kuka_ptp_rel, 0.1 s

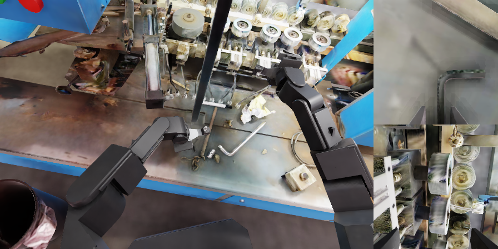R joints -49 37 30 -76 34 29 33, 676 -371 272, 95 -24 -21, 20 -6 98, 57. L joints 59 -6 -73 50 47 -46 -61, 499 -27 13, 1 -24 -97, -100 -2 0, 20. Camera 230 88 766, 42 -16 -89, -18 -98 9

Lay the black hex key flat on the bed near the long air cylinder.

R: GRIP(57.5)
L: PTP_REL {A1 0.00, A2 -0.03, A3 0.02, A4 -0.06, A5 0.01, A6 0.13, A7 0.00}
L: GRIP(0.0)
